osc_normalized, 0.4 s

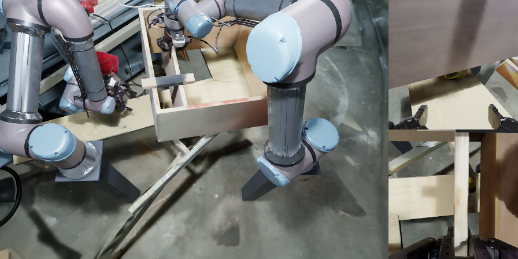R 429 56 293, 0 12 -99, -18 98 12, 19. L 336 265 55, -12 -75 -65, -99 16 -1, 87. Camera -289 -13 1149, 40 -1 -92, -3 -100 0

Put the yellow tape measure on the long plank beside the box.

[0.002, -0.038, 0.046, 0.024, 0.007, 0.009, 1.00, 0.000, 0.000, 0.000, 0.000, 0.000, 0.000, -0.99]
